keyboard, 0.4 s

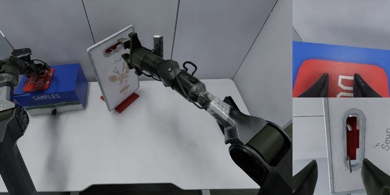R -86 326 485, -67 12 73, 8 99 -9, 50. L -538 533 607, -15 73 67, 98 0 22, 30. Camera 699, -1 78 63, 100 2 0

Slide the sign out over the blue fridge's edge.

L> d1 r1 s5 k1 x1
